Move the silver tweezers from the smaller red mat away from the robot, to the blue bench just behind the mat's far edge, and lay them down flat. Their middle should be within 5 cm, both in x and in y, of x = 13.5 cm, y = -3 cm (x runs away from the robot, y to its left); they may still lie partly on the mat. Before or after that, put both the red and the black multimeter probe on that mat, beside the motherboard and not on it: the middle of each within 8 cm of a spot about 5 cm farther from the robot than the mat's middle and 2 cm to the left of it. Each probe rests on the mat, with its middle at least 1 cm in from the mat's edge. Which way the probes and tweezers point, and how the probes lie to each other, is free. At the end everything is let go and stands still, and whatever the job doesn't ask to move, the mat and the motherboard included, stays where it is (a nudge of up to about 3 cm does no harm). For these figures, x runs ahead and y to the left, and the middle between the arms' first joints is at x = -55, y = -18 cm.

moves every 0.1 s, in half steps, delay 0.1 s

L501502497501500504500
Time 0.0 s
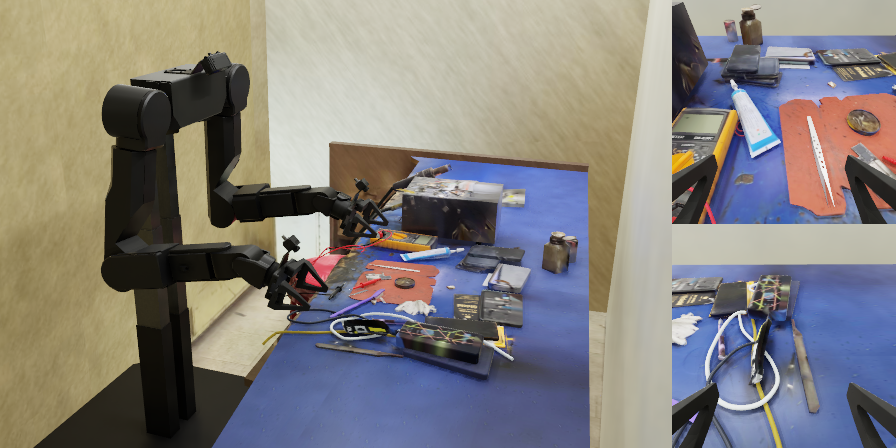C521 R488681615587535466464498407099e372679648 L529682724587537466464499407099e420679776

R498504501 L502504495503500508500
R498504501 L510504486505498513490
L515502477507498519490
L519502463504498524485
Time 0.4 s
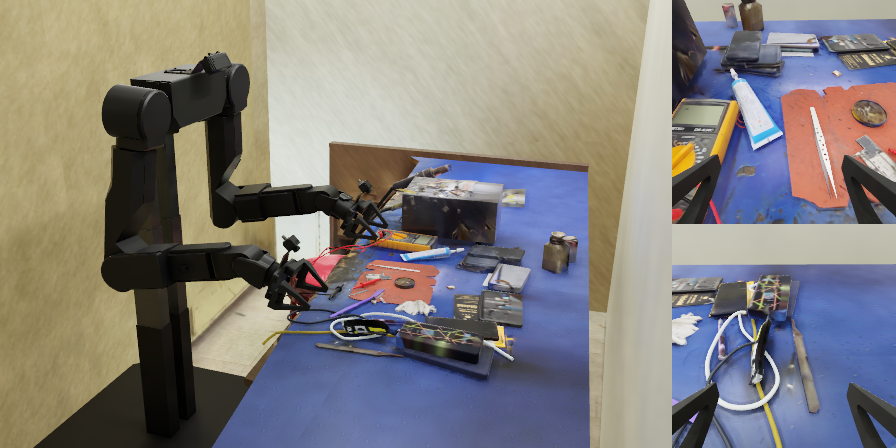C521 R488681615587535466464498407099e372679648 L529684724583546469465500406091e423679775

L517510460507498530490
L517516458509498531484
L517516460509498531490
L517518458508498533485
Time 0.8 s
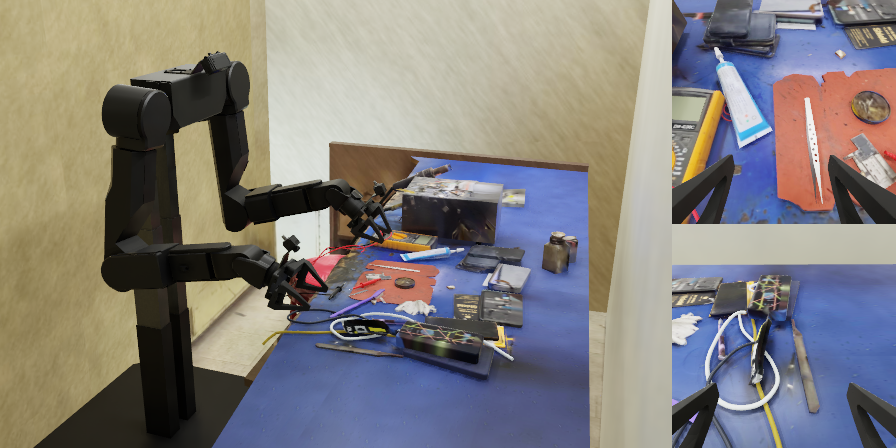C521 R488681615587535466464498407099e372679648 L532686718572565475468500405070e433679767

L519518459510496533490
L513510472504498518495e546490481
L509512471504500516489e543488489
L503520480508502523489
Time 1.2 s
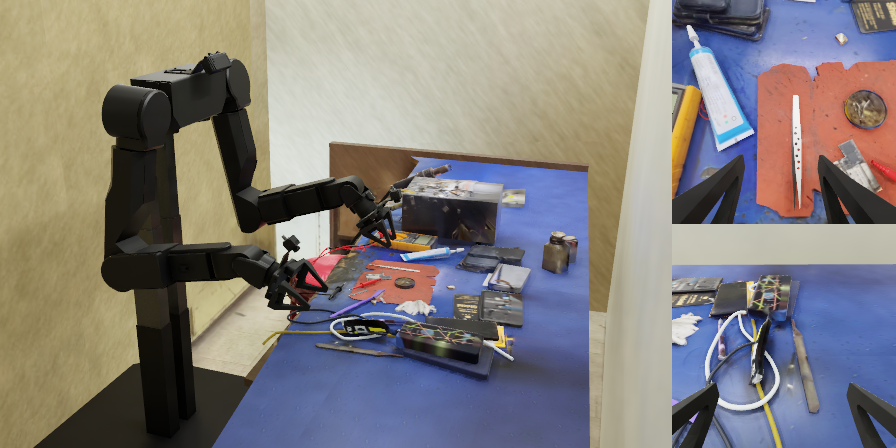C521 R488681615587535466464498407099e372679648 L534688711559578480470498404054e444678759

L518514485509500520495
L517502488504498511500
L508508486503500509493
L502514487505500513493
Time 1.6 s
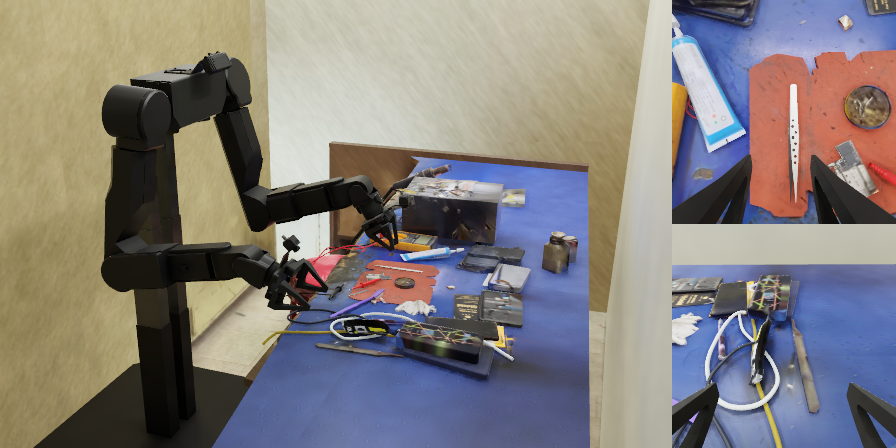C521 R488681615587535466464498407099e372679648 L536690710550585485471500404043e450676757

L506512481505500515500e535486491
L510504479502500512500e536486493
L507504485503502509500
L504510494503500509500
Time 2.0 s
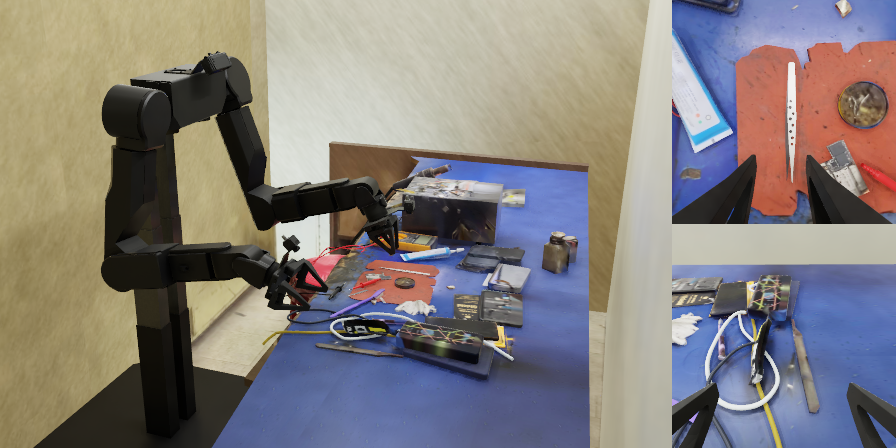C521 R488681615587535466464498407099e372679648 L536691706543589487471500404038e455674755

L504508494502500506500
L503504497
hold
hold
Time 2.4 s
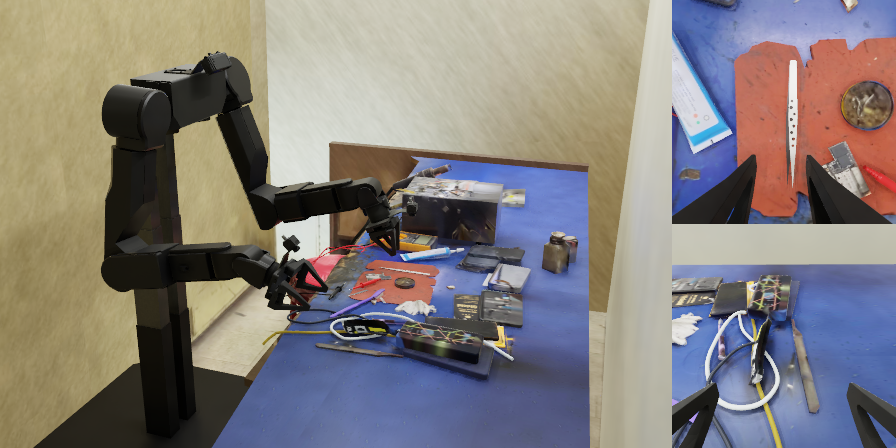C521 R488681615587535466464498407099e372679648 L537692706540591488471501404038e456673755

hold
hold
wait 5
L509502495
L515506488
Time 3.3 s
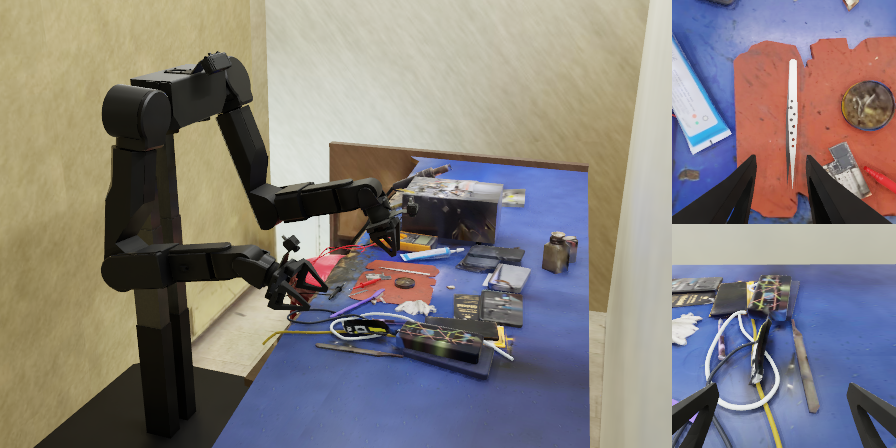C521 R488681615587535466464498407099e372679648 L537692706540591489471501404038e457673754

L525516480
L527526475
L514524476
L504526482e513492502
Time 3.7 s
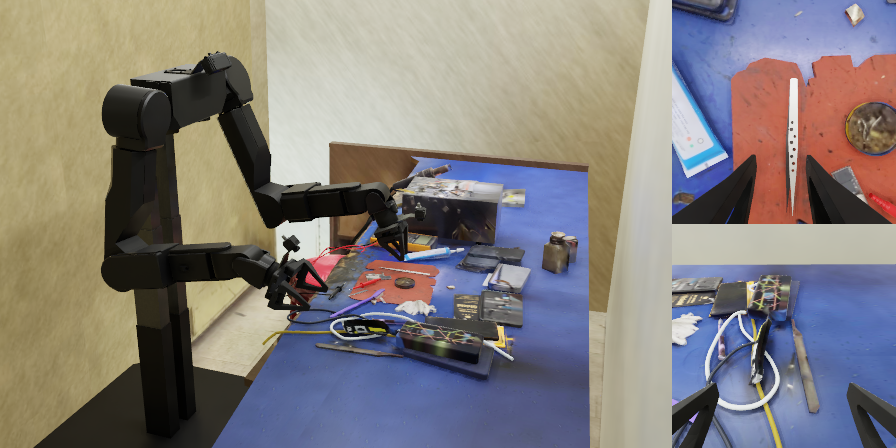C521 R488681615587535466464498407099e372679648 L543695704540591490472502404038e460671753

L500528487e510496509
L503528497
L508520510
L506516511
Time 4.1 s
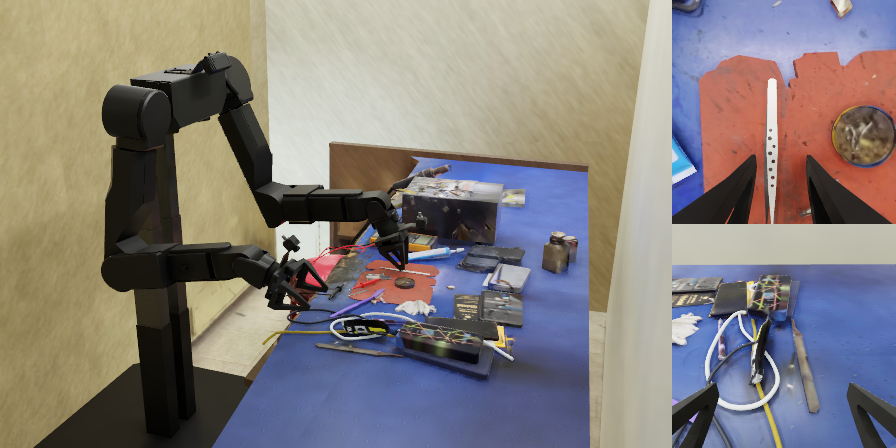C521 R488681615587535466464498407099e372679648 L542700700539591488471500404038e462670752

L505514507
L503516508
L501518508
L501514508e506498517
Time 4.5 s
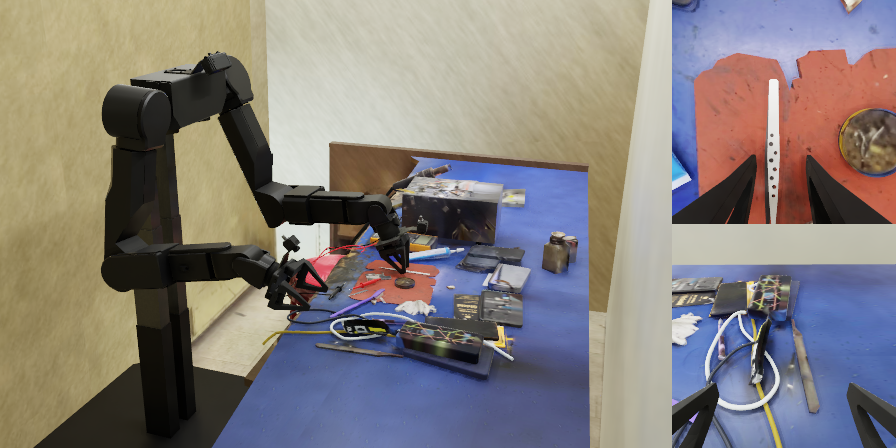C521 R488681615587535466464498407099e372679648 L543702700540591488471500404038e462670752

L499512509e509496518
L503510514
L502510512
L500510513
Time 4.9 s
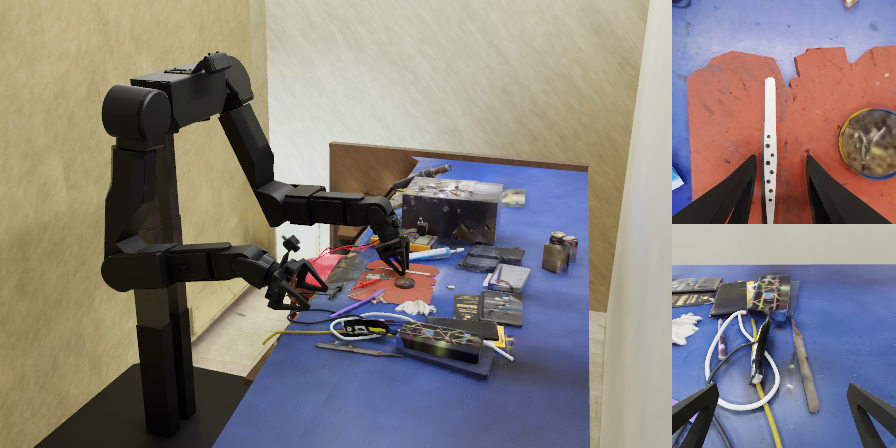C521 R488681615587535466464498407099e372679648 L543703699539591488471500404038e463670753

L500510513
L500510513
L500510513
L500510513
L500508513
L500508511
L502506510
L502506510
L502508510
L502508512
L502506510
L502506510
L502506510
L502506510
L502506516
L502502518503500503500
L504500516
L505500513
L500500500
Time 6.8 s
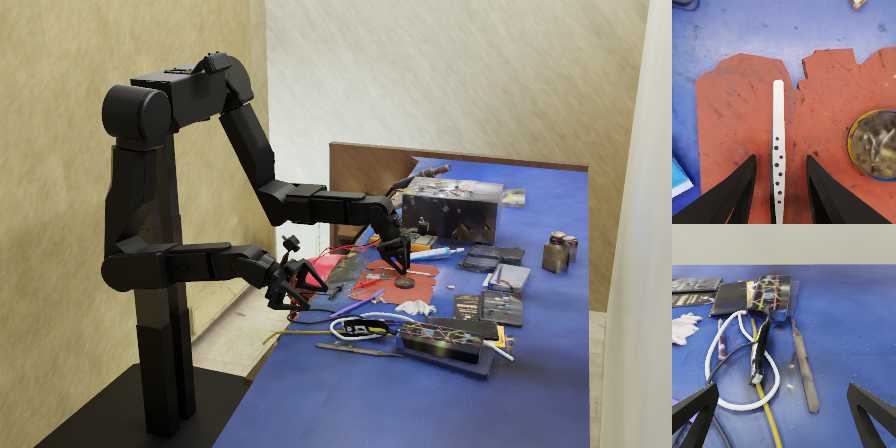C521 R488681615587535466464498407099e372679648 L544703701539591488470501405038e464670754

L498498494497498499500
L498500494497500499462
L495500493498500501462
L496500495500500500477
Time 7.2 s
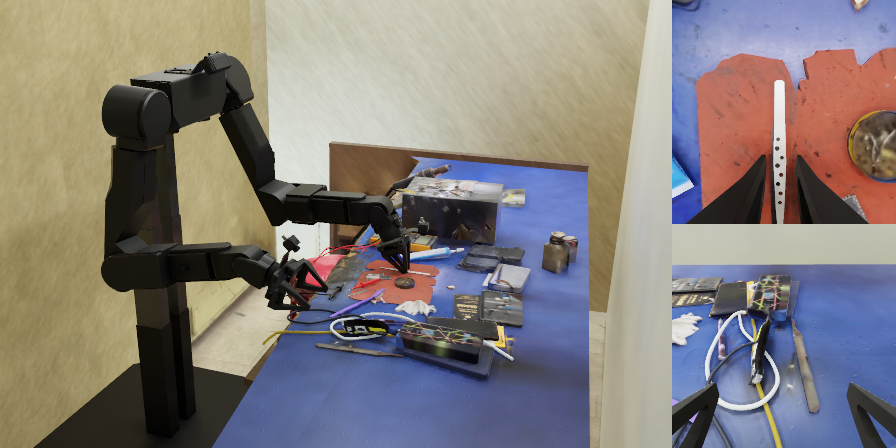C521 R488681615587535466464498407099e372679648 L544703701539591488470500404015e464669754

L496500495500500500492
L496500495500500500492
L496500495500500500492
L496488495
L496474495
L497444492
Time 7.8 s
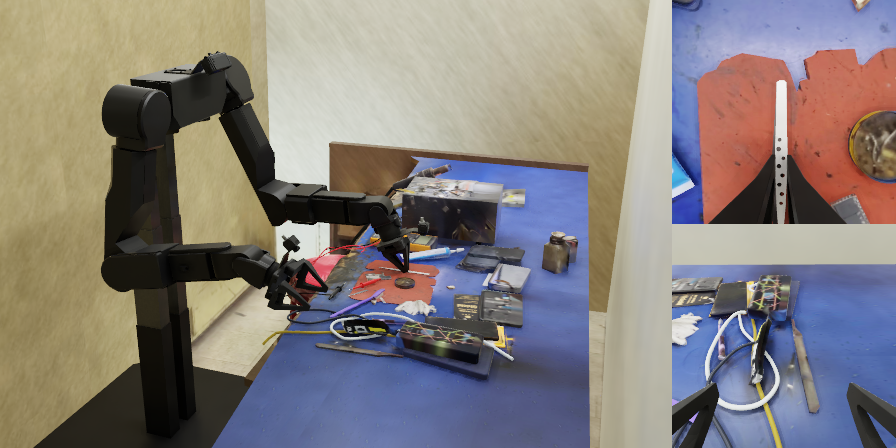C521 R488681615587535466464498407099e372679648 L544703701539592489471501404008e464669755

L501418491
L508418486495502491492e520488508
L512424481494502489492e523486504
L505450485495504491492
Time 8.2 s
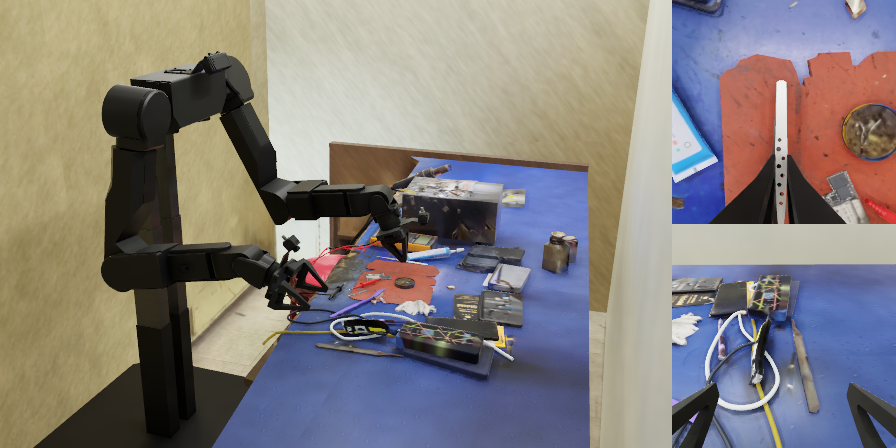C521 R488681615587535466464498407099e372679648 L543695703537593491472502404008e466668756

L500468483493502494492
L498478484496502495492
L498480484496502495492
L496480484495504498492
L496480482495504498492
L499480485496502495492
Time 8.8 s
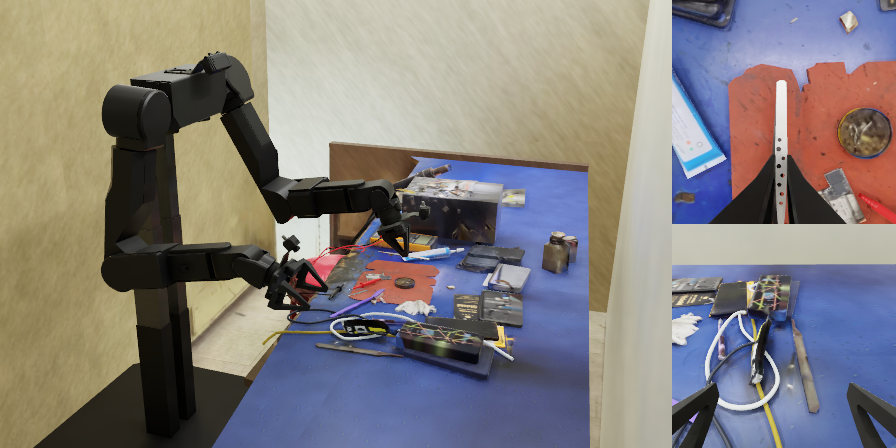C521 R488681615587535466464498407099e372679648 L543693703538592490472501404008e467668756

L499480485496502495492
L498480484496502495492
L498480484496502495492
L498480484497504497492
L496480484496504495492
L499478485496502495492
L497480486
L498480484496502495492
L510480479496506495492
L518480474496510495492
L543478467497518497492
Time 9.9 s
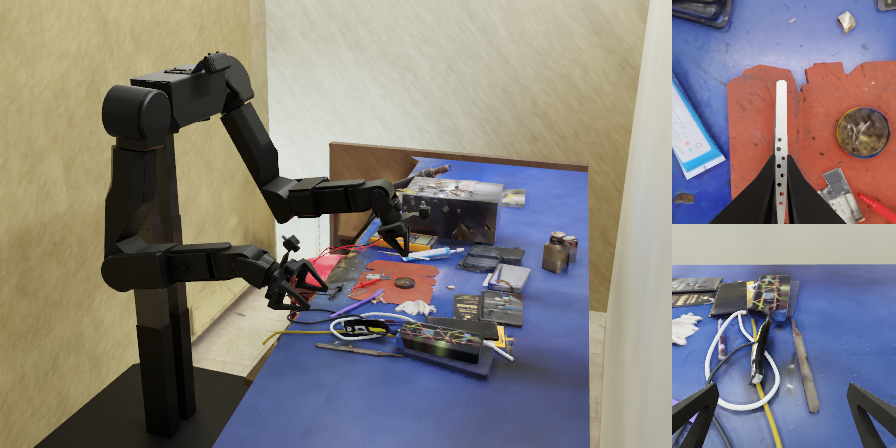C521 R488681615587535466464498407099e372679648 L544692702538592489471501404008e469667756

L561484463497524499492
L549486476499514498492
L545494477500514500492
L550502463499522498492
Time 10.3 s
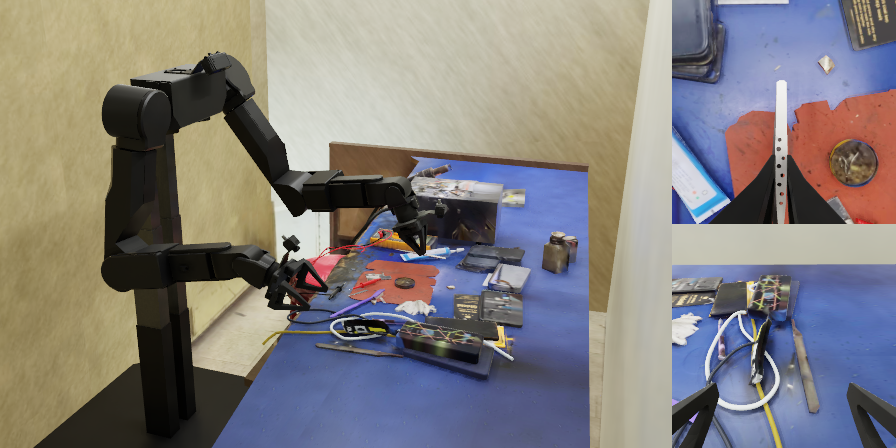C521 R488681615587535466464498407099e372679648 L554690697537591483459500409008e477660754

L557504469502520499492
L557504469500520500492
L550518473501518502492
L533524479501512504492
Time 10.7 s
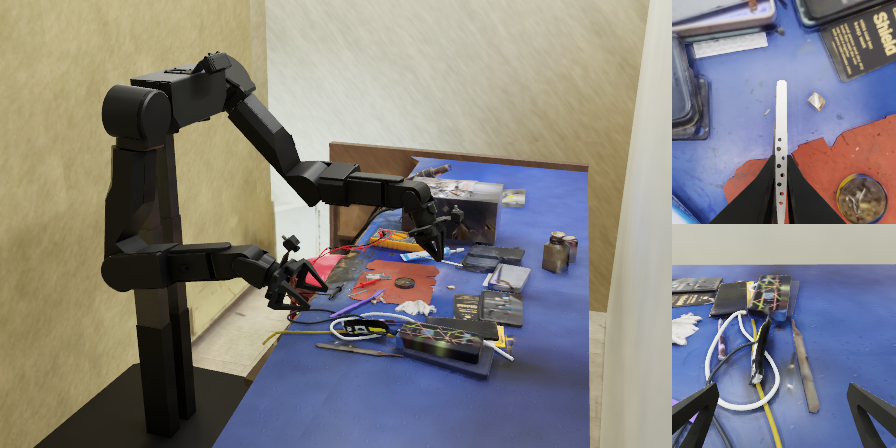C521 R488681615587535466464498407099e372679648 L566692692536591477445501416008e486651752

L519526482501508504492
L508526476501508502492
L504522475501508502492
L503512473498508501492
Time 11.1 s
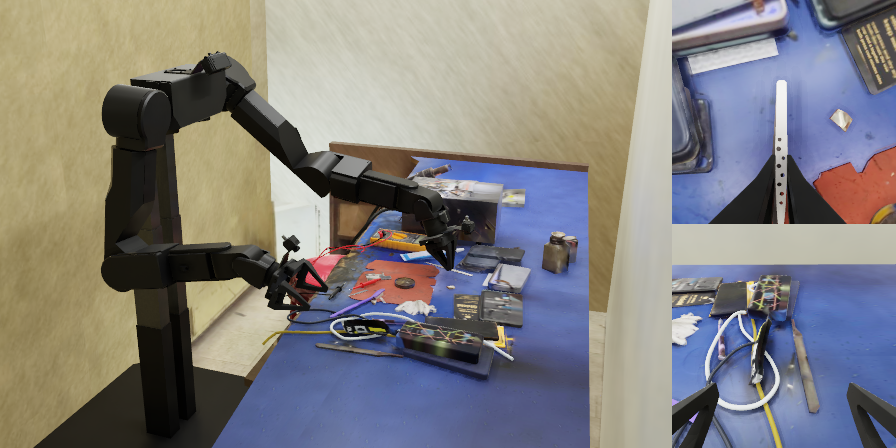C521 R488681615587535466464498407099e372679648 L572699693533592478442501418008e492644749

L499502468498506501492
L496498465497506499492
L496498459497508499492
L494502460497508499492
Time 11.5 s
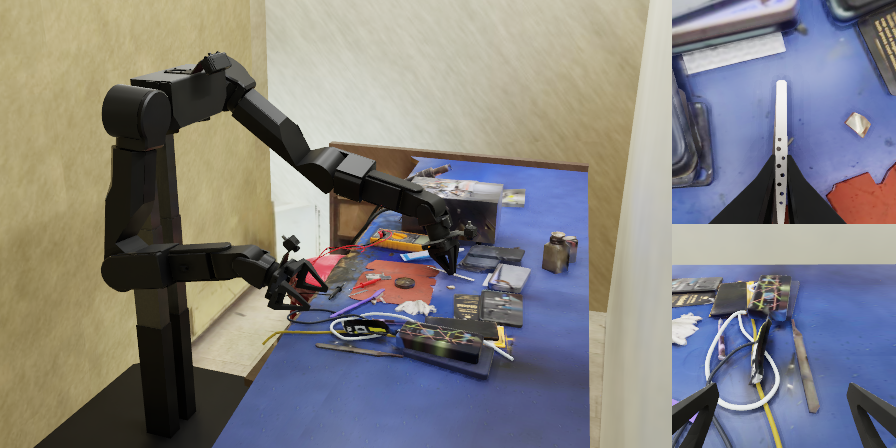C521 R488681615587535466464498407099e372679648 L573702694533592478441501419008e494641748

L495500463497506499492
L493498464497506499492
L490500467497506499492
L488500468500506500492
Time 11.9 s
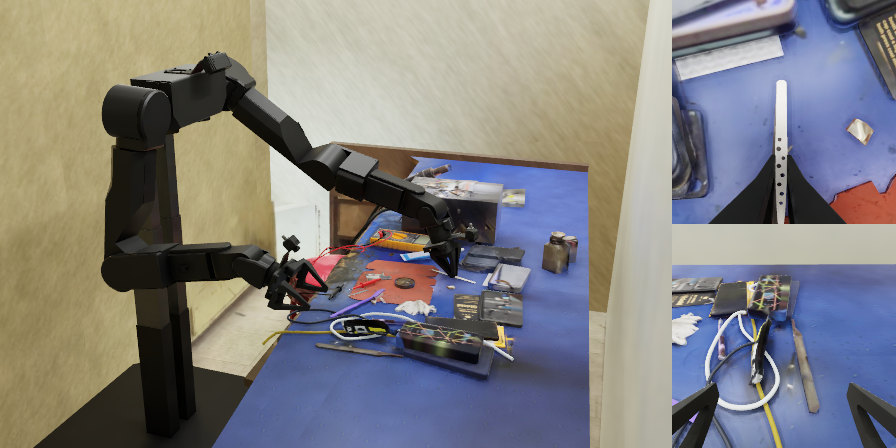C521 R488681615587535466464498407099e372679648 L574703693533592477441501419008e496639747

L490496467
L488500468
L488498468497506499492
L488498468497506499492
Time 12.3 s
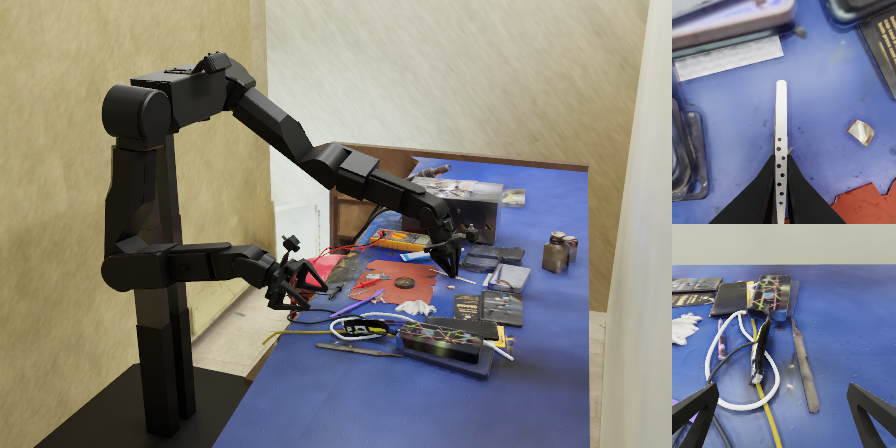C521 R488681615587535466464498407099e372679648 L574703693533592477441501419008e496638746

L488494468497506499492
L488494468497506499492
L488494468497506499492
L488494468497506499492
L490494467497506499492
L490494467497506499492
L488494468
L488496468
L490494467497506499492
L494494483
L500494500
L501494497497504499528
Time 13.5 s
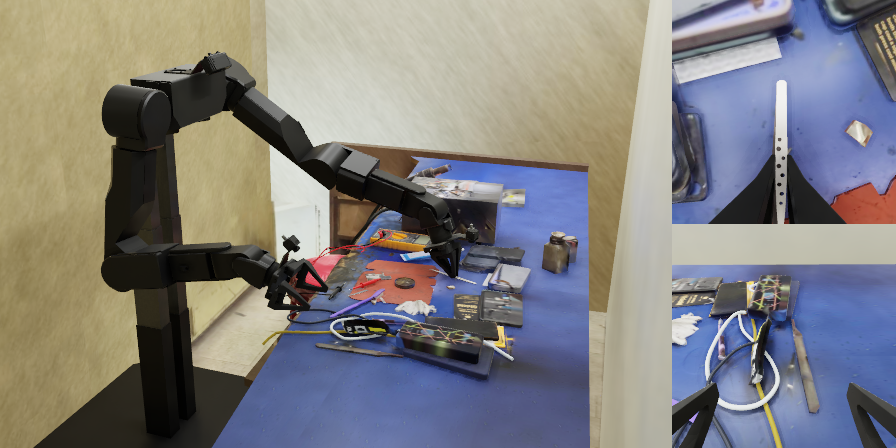C521 R488681615587535466464498407099e372679648 L574703693532592476439501420008e496638746

L500494494499502498528
L499494492499502498521
L496494484
L495494481
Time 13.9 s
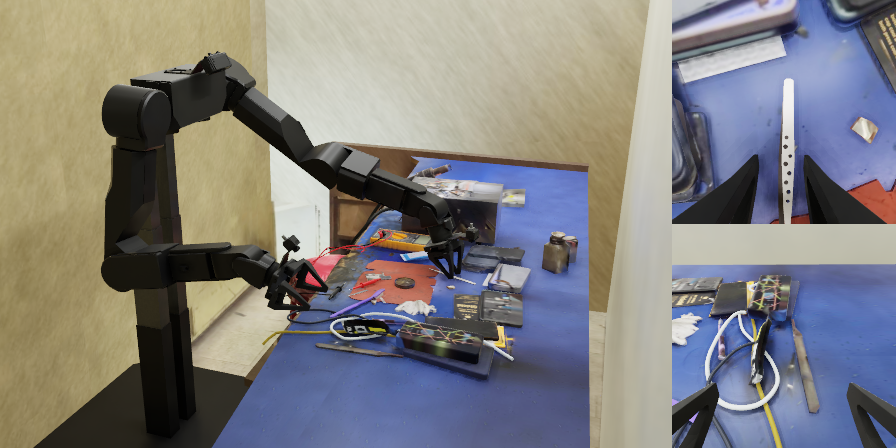C521 R488681615587535466464498407099e372679648 L575703694532592476439501421034e496638747

L495494481
L495494481
L495484481
L495476481
L498456482497504497500
L500436483496504495500
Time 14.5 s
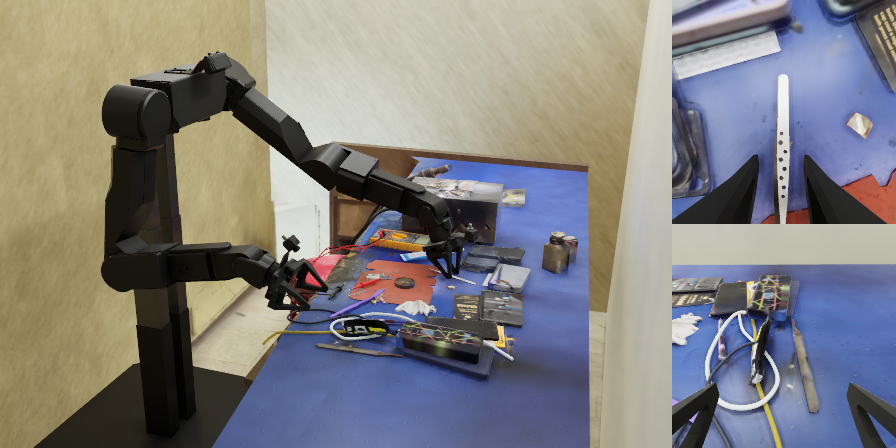C521 R488681615587535466464498407099e372679648 L573702693531592477438501421034e496639748

L490430478493510492500
L473434472493518494500
L449454465493528494500
L439466461493534494500
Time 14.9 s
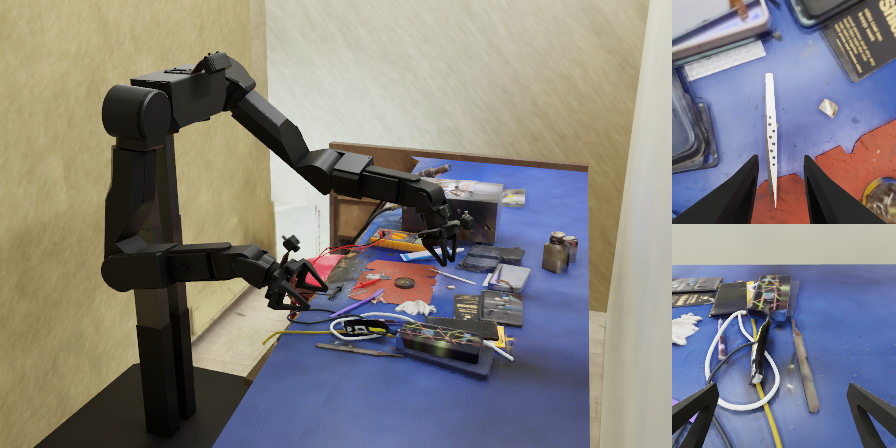C521 R488681615587535466464498407099e372679648 L569693692528592474433500426034e493644752

L458478473495522493500
L458482473495522493500
L442480468498532494500
L447486472498524494500
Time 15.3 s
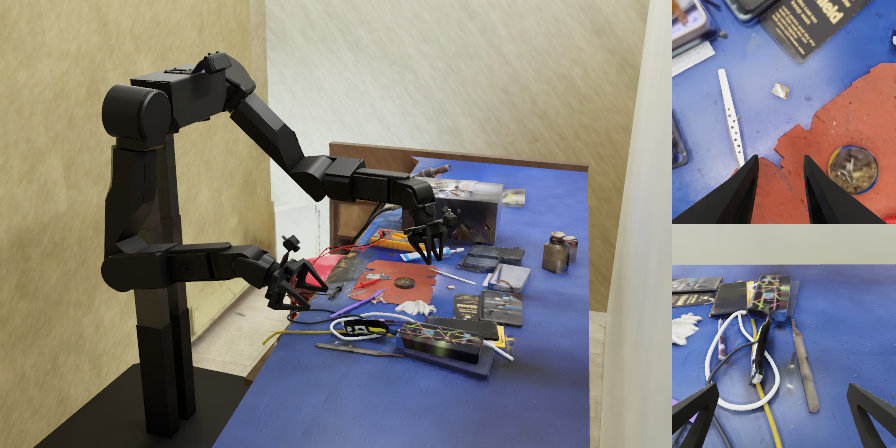C521 R488681615587535466464498407099e372679648 L559691688524592468420500439034e488650755

L445486471497524497500
L435484468497532497500
L451484471496526495500
L445488473496526495500
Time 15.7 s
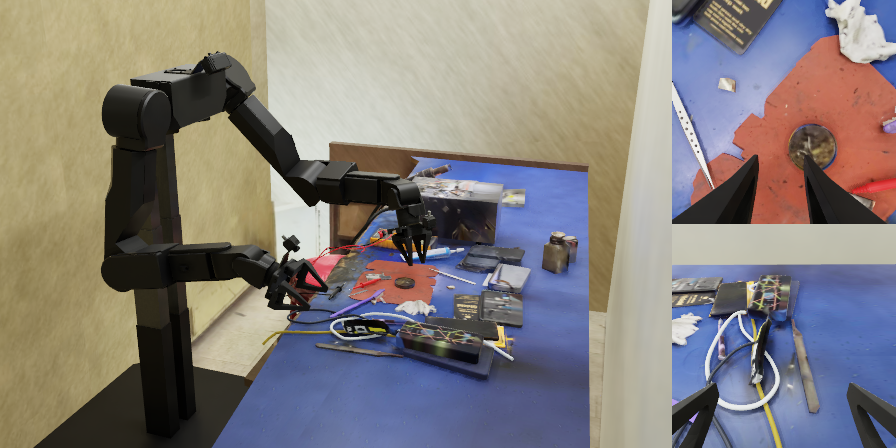C521 R488681615587535466464498407099e372679648 L548691684518592464411499454034e485654758

L437486472499532496500
L446488475499524496500
L445486471497524497500e496502512
L431484468495532498500e499500515
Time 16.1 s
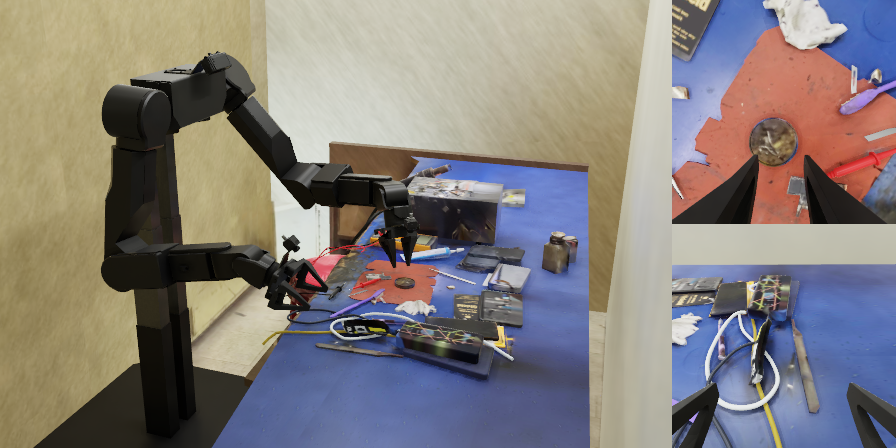C521 R488681615587535466464498407099e372679648 L537691681511591461405498470034e483656760

L448490479500528494500
L442490476499526496500
L430488472497532497500
L441488473496526495500e503496509
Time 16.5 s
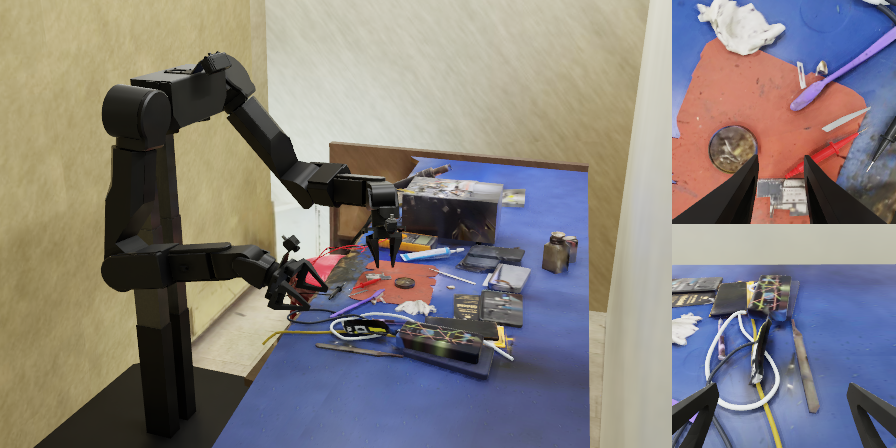C521 R488681615587535466464498407099e372679648 L527690678504591459401499488034e483656762

L441490473497526497500e510490509
L434488477499534496500
L448482474496526495500
L444482469496526495500
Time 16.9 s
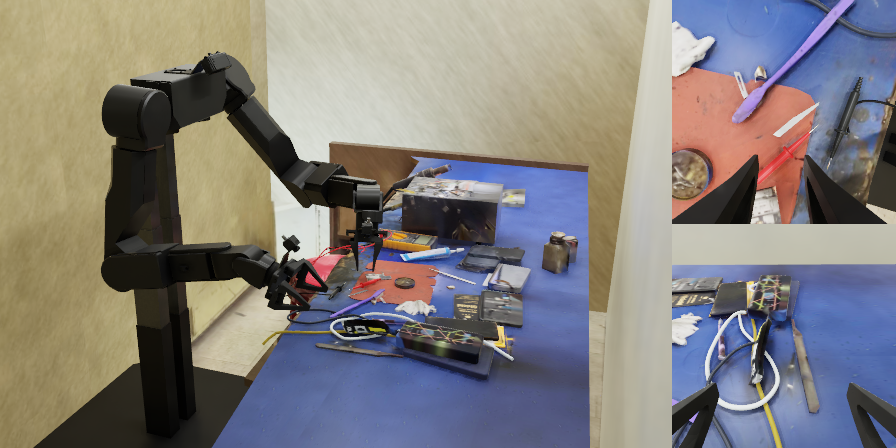C521 R488681615587535466464498407099e372679648 L515691675496591459400498506034e483655763

L430486466497532497500e517484494
L442486468495526498500e522478496
L459494481500524494500
L469494484496520495500
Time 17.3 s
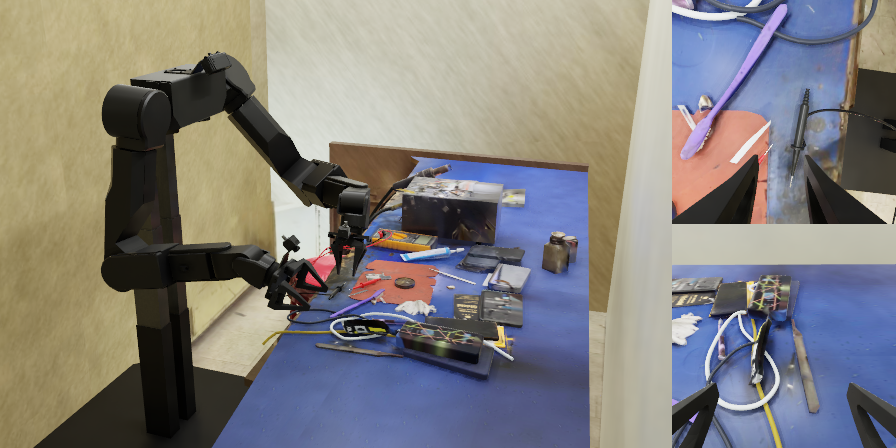C521 R488681615587535466464498407099e372679648 L504692671489591461403498523034e485654763

L460502478497520497500
L469498479497514499500e512488491
L476500481497510499500e512486493
L482502485499510496500
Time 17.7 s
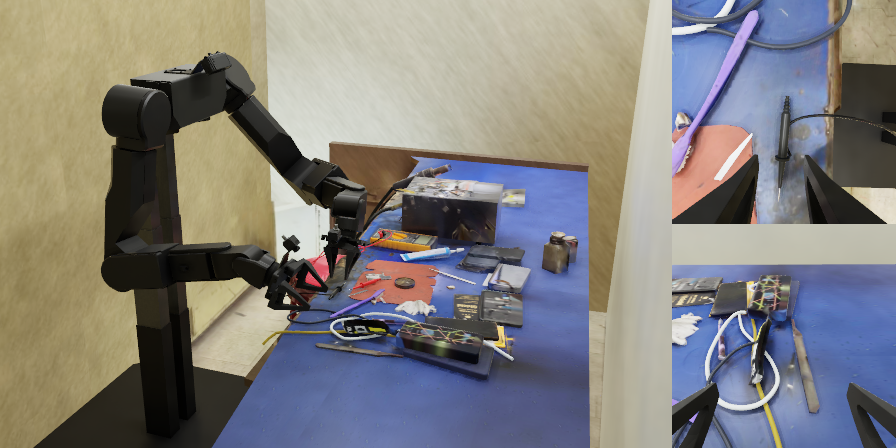C521 R488681615587535466464498407099e372679648 L498694670485591461405498532034e486653762

L488504491499508496500
L486504490497508499500
L486506490497506499500
L490504491
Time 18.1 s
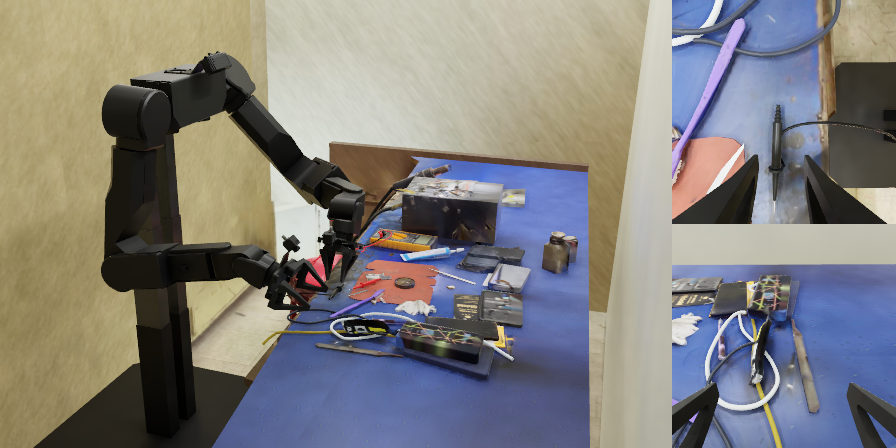C521 R488681615587535466464498407099e372679648 L497695669485591461406500535034e486652762

L488504490500506500500e506494493
L485508488500506500500e505494492
L488506491
L497494491
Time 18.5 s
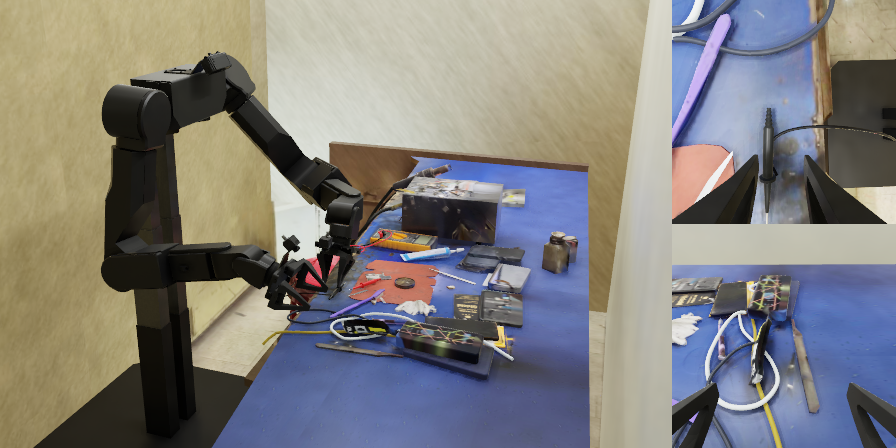C521 R488681615587535466464498407099e372679648 L495698669483591462407499537034e487652761

L497492491
L497492491
L497492491
L497492491
L497494492
L498494494
L499496496
L499496496
L499496496
L499496496
L497496497
L497498497
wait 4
L499500498
L501500497498502501500
L508502497
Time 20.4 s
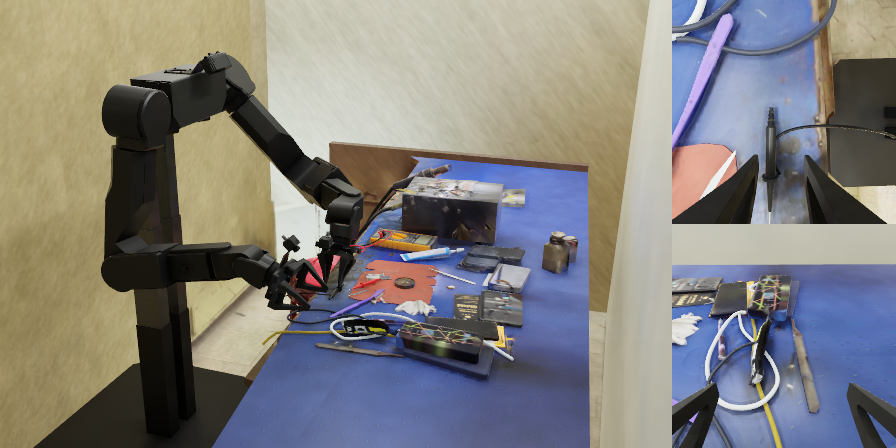C521 R488681615587535466464498407099e372679648 L495698668484591461407500538034e487651761

L514506497
L515516499
L510522498502502499500
L504526499
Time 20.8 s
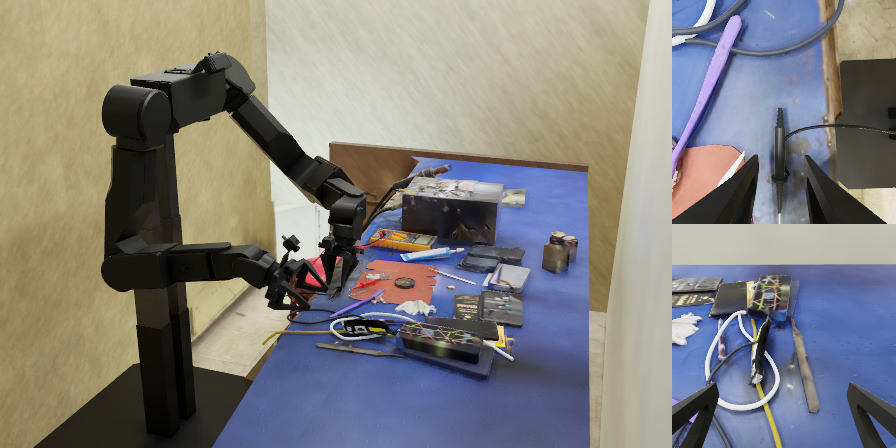C521 R488681615587535466464498407099e372679648 L497699668484591461408501539034e488650760

L504524499
L500518500
L498514501
L498508501501500502465
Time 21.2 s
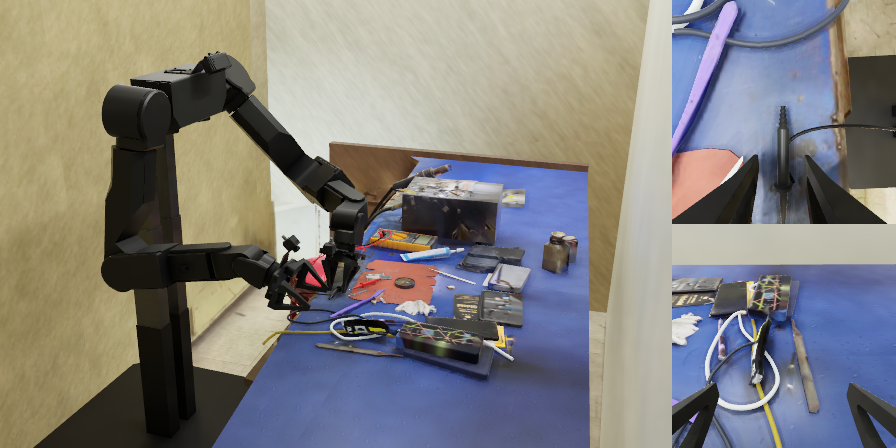C521 R488681615587535466464498407099e372679648 L498702667484591461408501539034e488650759

L496508501501500502465
L497506499501498502480
L498506501501498502487
L496506499501500502487
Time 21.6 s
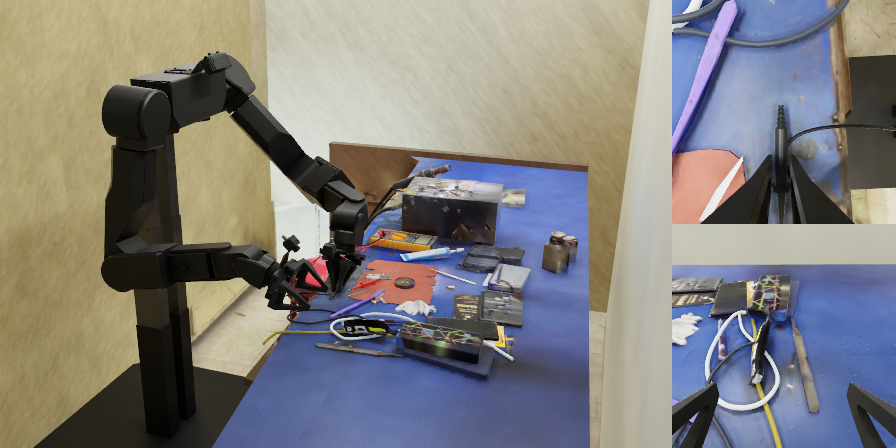C521 R488681615587535466464498407099e372679648 L498702667484591461408501540013e488650759

L496506499501500502487
L497494499
L498482501
L499452496
L501426496
L506428493494500496490
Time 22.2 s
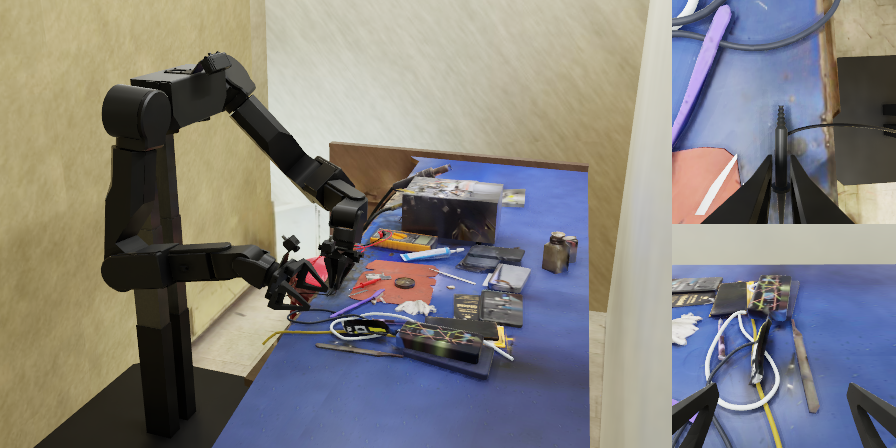C521 R488681615587535466464498407099e372679648 L496698668482591463408498540013e488650759

L508448497496500495490
L505478507
L507490506
L507496508
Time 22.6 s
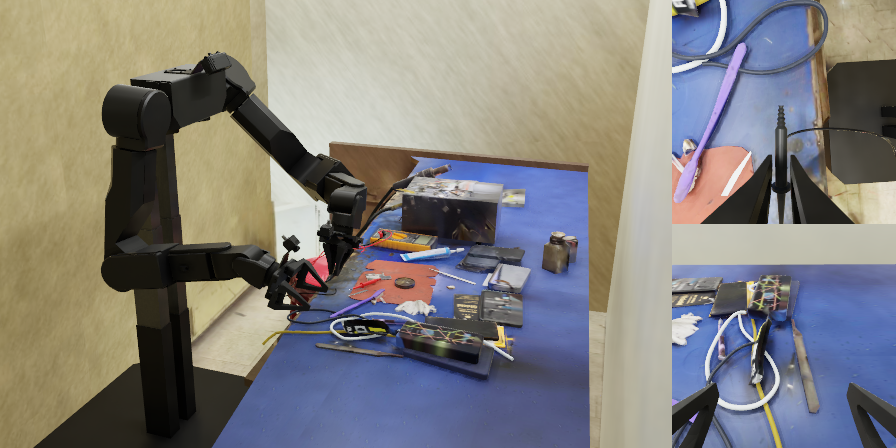C521 R488681615587535466464498407099e372679648 L496690666483591462409500540013e490648759

L507496506
L507496506
L507496506
L507496506
L507496506
L507496506
L503496503
hold
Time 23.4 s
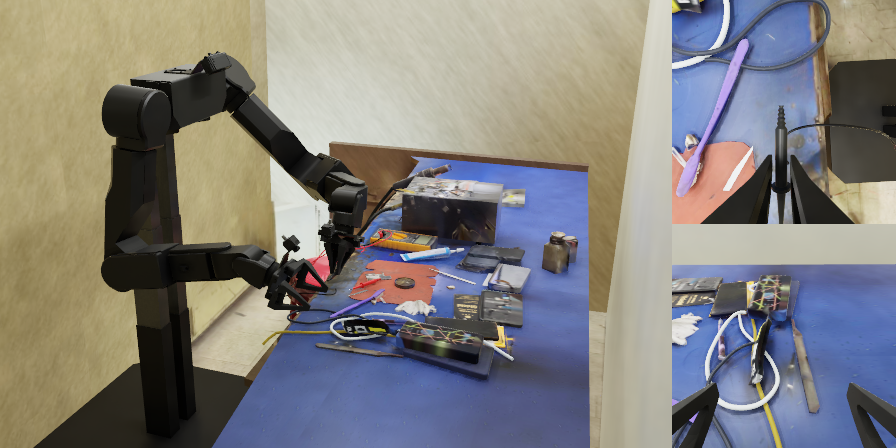C521 R488681615587535466464498407099e372679648 L497690667484591462408500540013e490648760

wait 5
L505500502500496500490
L510500505498492501490
L522502513500486500490
L530506523501478502490e501494527
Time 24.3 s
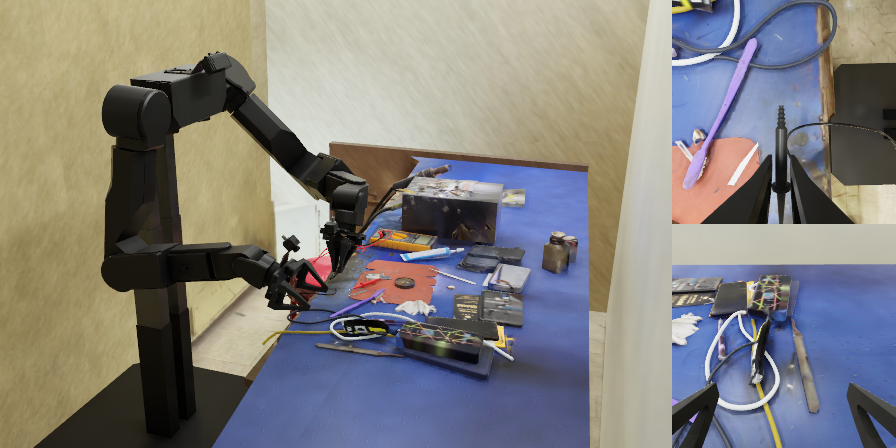C521 R488681615587535466464498407099e372679648 L499688667485591460407501536013e490648761

L538506529501470502490e500496534
L543510535504468499490
L541506530500468500490
L536508527499468503490
